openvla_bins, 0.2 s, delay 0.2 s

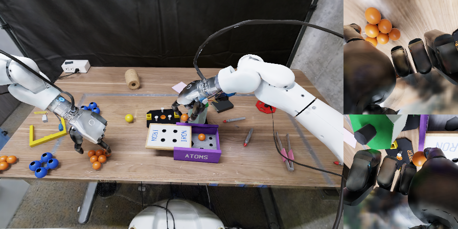R 52 9 687, -1 69 72, 71 51 -48, 26, tips -21 -142 240, -21 -181 241, -3 -138 146, 20 -138 142, 36 -148 131. L -284 130 663, -16 68 72, 98 6 17, 75, tips -38 125 232, -39 212 233, -6 148 137, 11 154 131, 27 162 117. Camera 631, -1 -68 -73

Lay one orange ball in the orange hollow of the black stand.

113 121 146 134 143 122 48 128 128 128 128 128 128 128 128 128 128 128 128 128 128 128 128 128 128 128 128 128 207 128 128 128 128 128 128 128 128 128 128 128 128 128 128 128
